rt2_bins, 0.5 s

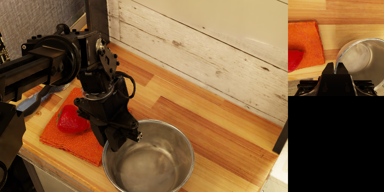R 268 40 66, -4 -20 -98, -2 -98 20, 4. Camera 23 -159 607, 49 30 -82, 53 -85 0

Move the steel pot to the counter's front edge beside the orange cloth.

0 128 128 128 128 128 128 255
